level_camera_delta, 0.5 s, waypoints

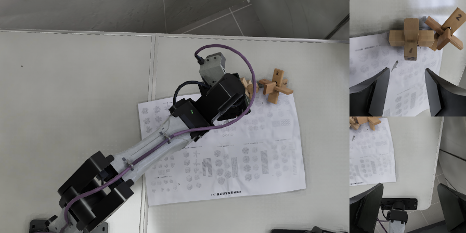R 401 719 112, 2 88 47, 100 -1 -2, 87. L 161 963 197, 48 74 47, 81 -58 7, 54. Camera 1028, 0 99 17, 100 0 0

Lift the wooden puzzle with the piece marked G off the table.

L515516520501501495499
